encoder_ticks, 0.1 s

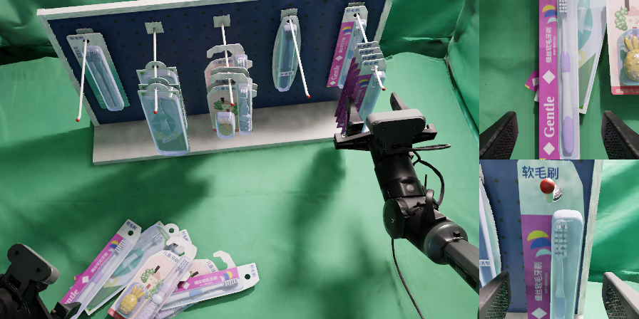R joints 14 98 -49 12 -40 -13, 479 -209 230, 99 10 -10, 11 -99 2, 68. L joints 35 62 -29 -33 54 91, 189 327 97, 40 -30 -87, -58 -82 2, 65. Camera -8 4 908, 49 2 -87, 0 -100 -2
2208,3158,1492,2189,1593,1902,68,2446,2753,1720,1676,2660,3080,65

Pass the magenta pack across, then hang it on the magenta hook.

2217,3081,1555,2186,1635,1936,69,2482,2819,1801,1598,2553,3225,64
